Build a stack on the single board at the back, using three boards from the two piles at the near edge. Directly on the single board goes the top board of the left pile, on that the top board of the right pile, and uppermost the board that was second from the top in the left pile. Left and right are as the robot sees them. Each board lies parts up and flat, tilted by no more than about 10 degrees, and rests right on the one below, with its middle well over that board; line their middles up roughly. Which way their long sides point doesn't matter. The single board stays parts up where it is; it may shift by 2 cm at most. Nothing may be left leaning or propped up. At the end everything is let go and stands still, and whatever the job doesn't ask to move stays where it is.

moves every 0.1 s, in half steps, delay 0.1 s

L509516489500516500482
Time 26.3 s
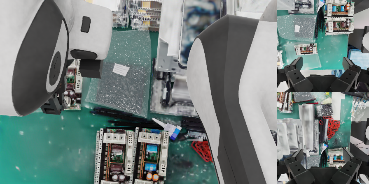C571 R546641301501600501489501401085e534556183 L469643306498600498492498400085e456557189

L518532479500532500482
L526542473500538500485
L522540474501538498495
L521536476501536498500
L522540474501536498500
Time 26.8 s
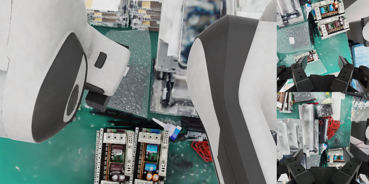C571 R546641301501600501489501401085e534556183 L474651300498600498463498407067e453559187

L525540474500538500500
L524540476500538500500
L522538477500538500500
L521538476501538498500
L524538476501536498500
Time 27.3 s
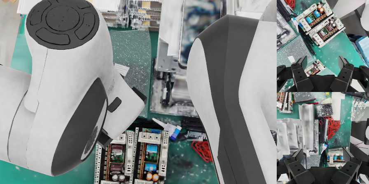C571 R546641301501600501489501401085e534556183 L480661293497600499433497426067e448560186

L524540476501536498500
L521542479500538500500
L518544479500538500500
L517546483498536499500
L516548485498536499500
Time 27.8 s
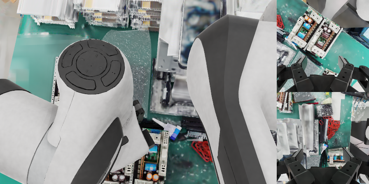C571 R546641301501600501489501401085e534556183 L486671287497600499412497453067e442560189

L515548492497538500500
L507530495501522498500
L505532497503522497500e297548629
L501518496505516497500e284570610
L505538491503526497500e303574621
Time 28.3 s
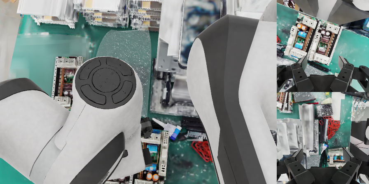C571 R546641301501600501489501401085e534556183 L488678286497600500403497475067e430559203

L506554490501530498500e360560622
L507558492500530500500e416540604
L504536495500518500500e461522561
L500520503500510500500
L496512507500508500500e506494511
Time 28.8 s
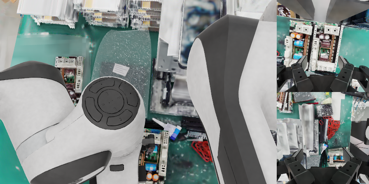C571 R546641301501600501489501401085e534556183 L489687284498600500400498494067e408568220

L497518503500508500500
L500516503500508500500
L499516502500508500500
L499518502500508500500
L502514501500508500500
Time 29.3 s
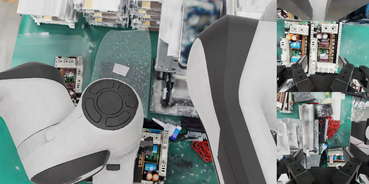C571 R546641301501600501489501401085e534556183 L489691284498600500400498501067e409567223

L502508501e495504512
Le490508505
L497500503
hold
hold
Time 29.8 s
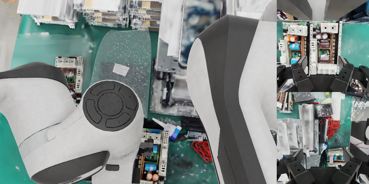C571 R546641301501600501489501401085e534556183 L489692284498600500400498504067e410566226

hold
L499504504
L500510506
L502514510502500501500
L505512507
L502510504
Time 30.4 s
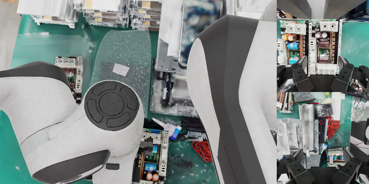C571 R546641301501600501489501401085e534556183 L489694285497600501400497504067e412565228

L500514500e498502517
L500516500e499502520
L503516500
L503514503
L500514503
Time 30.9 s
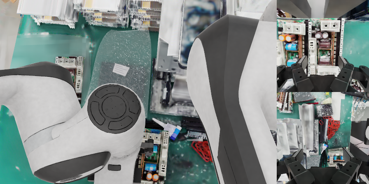C571 R546641301501600501489501401085e534556183 L489697285497600501400497504067e413564232

L502514501
L500514503
L500510503e501502514
L502504501e495504509
hold
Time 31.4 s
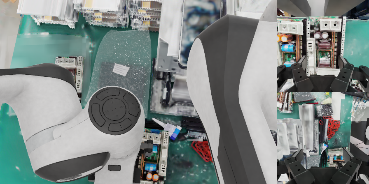C571 R546641301501600501489501401085e534556183 L489700285497600501400497504067e417562235

hold
hold
hold
L500500500500500500460
L500500500500500500460
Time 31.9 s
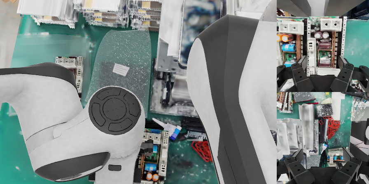C571 R546641301501600501489501401085e534556183 L489700285497600501400497504065e416563235

L500500500500500500460
L498502499500500500460
L498498499500500500460
L501498498500500500460e483512498
L496494499500500500460e475516492
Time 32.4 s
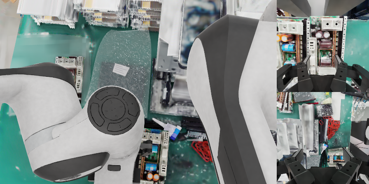C571 R546641301501600501489501401085e534556183 L489699285497600501400497504049e414564234

L494492500
L489492501
L484492500
L493474499
L499456502e450540454
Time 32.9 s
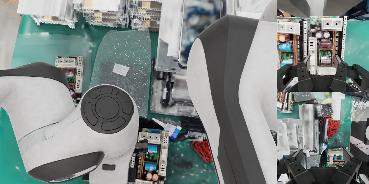C571 R546641301501600501489501401085e534556183 L486697285497600501400497504049e409567230

L490450523e453542460
L475458544498500499490
L476476540
L477494539500500497490
L476506543500498497490
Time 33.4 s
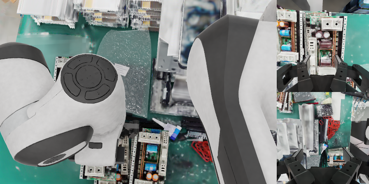C571 R546641301501600501489501401085e534556183 L482688293498600501400498503049e402574224

L465506565501498496490
L467506566
L471510562498500496490
L469510560e498504533
L466508563500500494490
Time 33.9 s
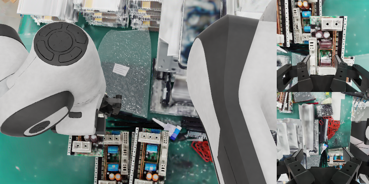C571 R546641301501600501489501401085e534556183 L473690309501600500400501502049e402574229

L468508562
L469508560
L469510563500500497490
L469510563501498496490
L466510563
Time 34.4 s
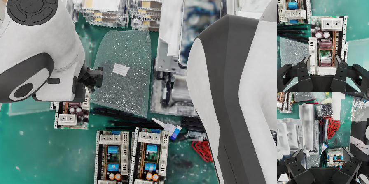C571 R546641301501600501489501401085e534556183 L465693322504600501400504501049e401576236

L470514556
L478516547498500496490
L485516539
L485512532
L491506519
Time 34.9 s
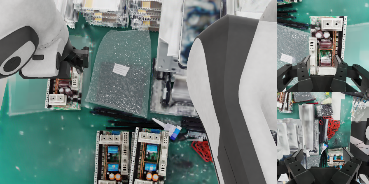C571 R546641301501600501489501401085e534556183 L457697335507600500400507500049e399580244

L500510513
L501514508
L499518510
L499514510503500497490
L501510508
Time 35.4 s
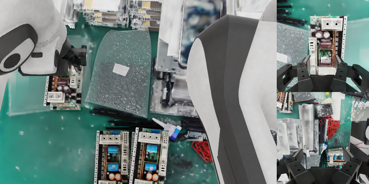C571 R546641301501600501489501401085e534556183 L456700337507600500400507501049e398582247

L499510507
L501512508
L502506510
L503502505
L502496504
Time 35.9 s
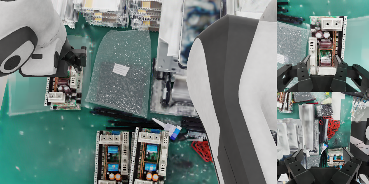C571 R546641301501600501489501401085e534556183 L456703337507600500400507501049e398584249

L500496503
L502496504
L503496503
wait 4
L499506502500500503490
L496510502500500506490
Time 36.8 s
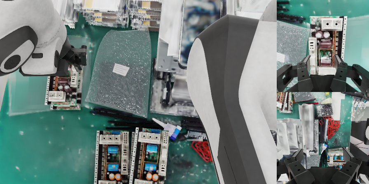C571 R546641301501600501489501401085e534556183 L456703338507600501400507501049e398584249

L496514502
L499514502
L500514503
L499514502
L500514503
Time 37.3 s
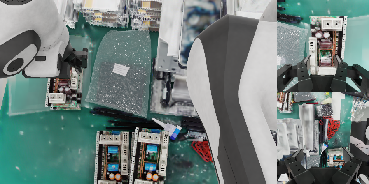C571 R546641301501600501489501401085e534556183 L456706338505600501400505501049e398584251

L499514504
L500500500
hold
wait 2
L500500500500500500518
L500500500500500500518
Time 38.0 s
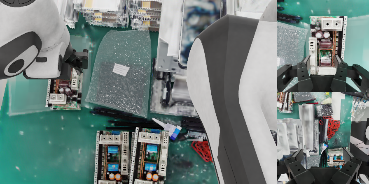C571 R546641301501600501489501401085e534556183 L456706338505600501400505501049e398584251

L500500500500500500518
L500500500500500500511
L498482499
L498462499
L497434495
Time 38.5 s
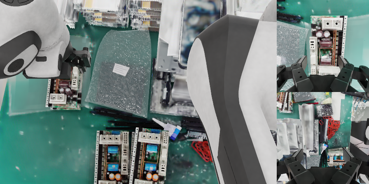C571 R546641301501600501489501401085e534556183 L456704338505600502400505501067e399583250

L498422490499502502500
L523422467497504503500
L543428447
L555458436499504502500
L547482443
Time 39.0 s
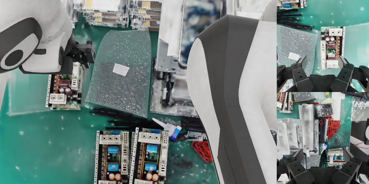C571 R546641301501600501489501401085e534556183 L462686331504600501400504503067e401576239

L544500446499502502500
L550500448
L550498448
L546500447500502503500
L546500450
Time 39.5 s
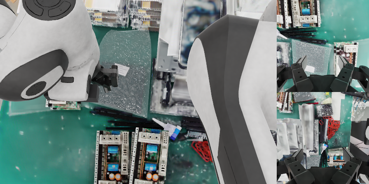C571 R546641301501600501489501401085e534556183 L474685317503600500400503505067e402574235

L549500450
L550500448502502501500
L548500447
L550500448499502502500
L549500450
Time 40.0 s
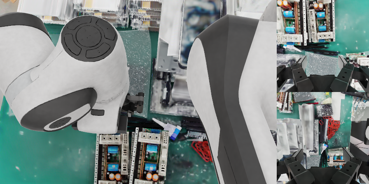C571 R546641301501600501489501401085e534556183 L487685304502600501400502507067e404572234

L552498449
L550498448502502501500
L550500445
L547504451499502502500
L540506460
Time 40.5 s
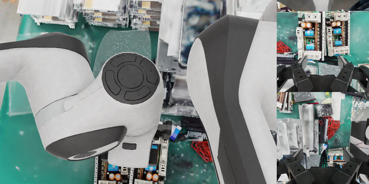C571 R546641301501600501489501401085e534556183 L501685289501600501400501509067e407570237

L532508469
L525506474
L516506482
L512510489500502500500e509500521
L509516492e510498522
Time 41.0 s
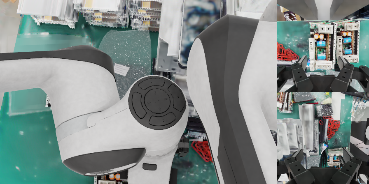C571 R546641301501600501489501401085e534556183 L506687284501600501400501510067e410568241

L509518492
L507516495
L505514497
L505514494
L505514494
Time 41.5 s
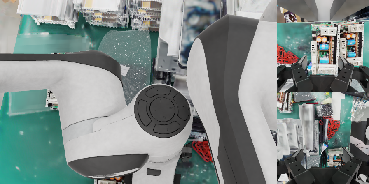C571 R546641301501600501489501401085e534556183 L508690282501600501401501510067e413567244

L504510498e507500517
L502504501e501504514
hold
hold
hold
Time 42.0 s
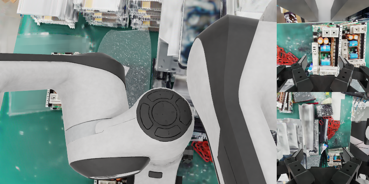C571 R546641301501600501489501401085e534556183 L508691282501600501401501510067e414567246

hold
L500506500
L502512501
L502518501500500503500
L503512503
L503510503
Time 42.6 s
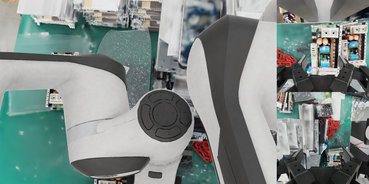C571 R546641301501600501489501401085e534556183 L508694282500600501401500511067e416566248

L502510501e504504514
L499516502498498499500e507502517
L503510500
L503510503
L500514503
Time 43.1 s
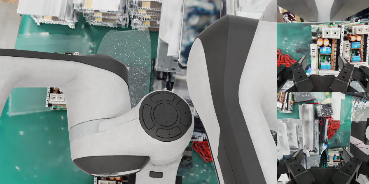C571 R546641301501600501489501401085e534556183 L508696282500600500400500510067e418566251

L502518501
L503514500e514500517
L502514501e508502518
L502508501
hold
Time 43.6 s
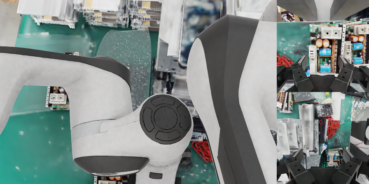C571 R546641301501600501489501401085e534556183 L508699282500600500400500510067e421565253

hold
hold
hold
L500500500500500500460
L500500500500500500460
L500500500500500500460
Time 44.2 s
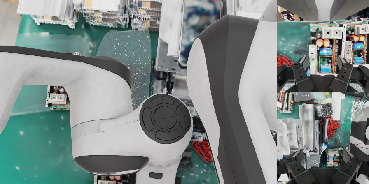C571 R546641301501600501489501401085e534556183 L508700282500600500400500510058e421565254

L500500500500500500460
L498498499500500500460
L498498499500500500460e485512503
L500482500500500500460e467518493
L500466500
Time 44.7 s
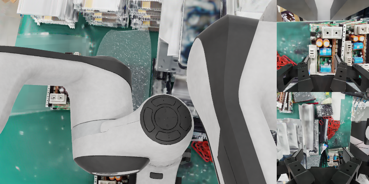C571 R546641301501600501489501401085e534556183 L509699282500600500400500510049e419566252

L484452515
L467450527
L452466540498498499490
L448482548
L451494548499498502490
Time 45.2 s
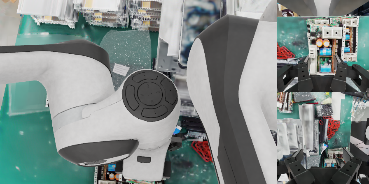C571 R546641301501600501489501401085e534556183 L500689290500600500400500508049e406572243

L453498549
L451500550500498500490
L447502552
L447502552
L450502549500498500490
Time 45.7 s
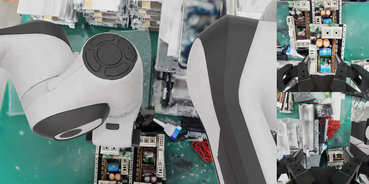C571 R546641301501600501489501401085e534556183 L489689301500600500400500506049e403574239

L450502549e484516494
L448502551500498500490e484516494
L447502552
L447502552501498498490
L448502551
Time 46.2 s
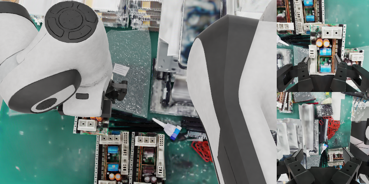C571 R546641301501600501489501401085e534556183 L474690316500600501400500504049e400577238

L448502551500498500490
L450502552
L454504550498498499490
L462506541
L470508529
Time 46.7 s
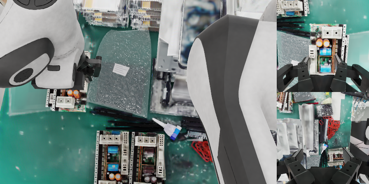C571 R546641301501600501489501401085e534556183 L463690327500600501400500501049e399579239

L475506523
L483502517
L487508515
L491512511500498500490
L492516509
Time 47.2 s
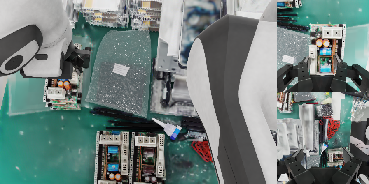C571 R546641301501600501489501401085e534556183 L458692332501600500400501501049e398581241

L492512509
L492512509
L492510509
L495510509
L496506505
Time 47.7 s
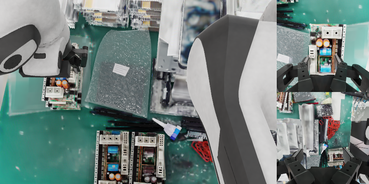C571 R546641301501600501489501401085e534556183 L456695334501600501400501500049e397582243

L497504503
hold
hold
L499506502
L499512502
L500512500
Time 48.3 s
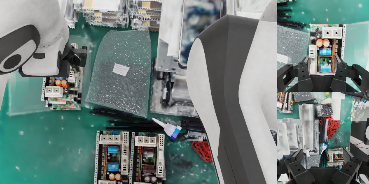C571 R546641301501600501489501401085e534556183 L456696334501600501400501500049e397582244

L502510501
L500510503
L499514502
L499514502
L499512502
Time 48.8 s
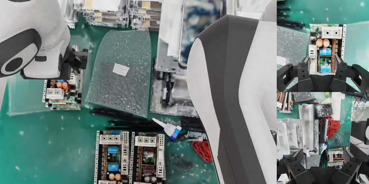C571 R546641301501600501489501401085e534556183 L456699334501600500400501501049e397583245

L500512503
L500500500
hold
L498498499
hold
L498498499500500500518
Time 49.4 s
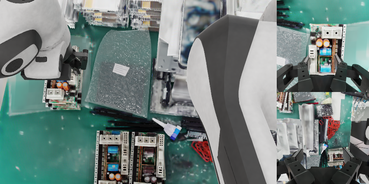C571 R546641301501600501489501401085e534556183 L455699334500600501400500500049e397583245

L501498498500500500518
L501498498500500500518
L500500497500500500512
L500482497
L500464497
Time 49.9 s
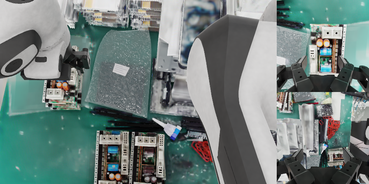C571 R546641301501600501489501401085e534556183 L456699334501600501400501500067e397583244

L510448479
L521448457
L534468439
L535486438
L537498439
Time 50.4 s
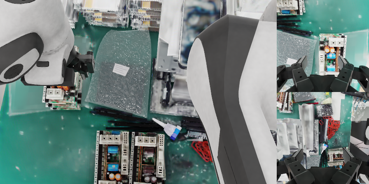C571 R546641301501600501489501401085e534556183 L461689326501600501400501501067e398579235

L537498442
L535500441
L537504439
L537502439
L537502442
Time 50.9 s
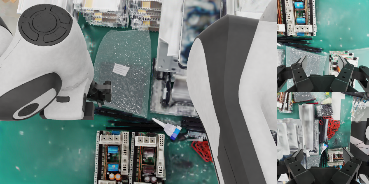C571 R546641301501600501489501401085e534556183 L470689310501600500400501501067e398578228

L535502441
L537502442
L537502442
L537502442
L533510446
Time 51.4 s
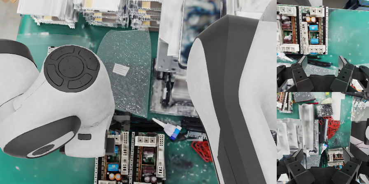C571 R546641301501600501489501401085e534556183 L480690294500600500400500501067e398578223

L528516455
L522518466
L518514473
L510508485
L507512492e480524523
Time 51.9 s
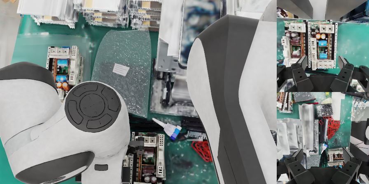C571 R546641301501600501489501401085e534556183 L486693284500600501400500501067e397579224

L503518497e504494520
L501520498e524466521
L506516500e523470522
L504514498e520474517
L500516500e521472515
